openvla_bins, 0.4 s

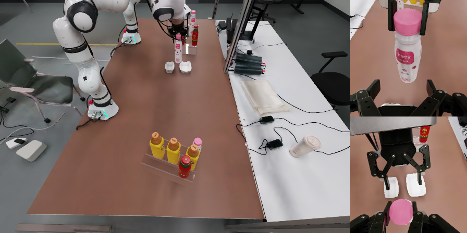R 25 -571 1099, 8 9 99, 99 10 -9, 39. L 33 -577 1199, 0 99 15, -100 0 -1, 82. Camera 930, 0 -59 -80

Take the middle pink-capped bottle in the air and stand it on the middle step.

128 128 128 128 128 128 0 128 127 128 129 129 129 245
